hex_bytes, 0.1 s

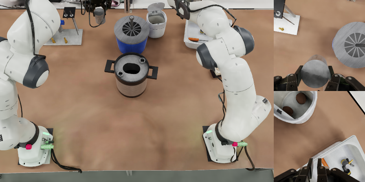R 312 1040 1014, 11 99 10, 63 -15 77, 14. L -182 864 856, -3 99 13, 98 1 21, 55. Camera 1250, 2 91 42, 100 -2 0

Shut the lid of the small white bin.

91276374081B88595CFFF8696CE78D81E80471BD44
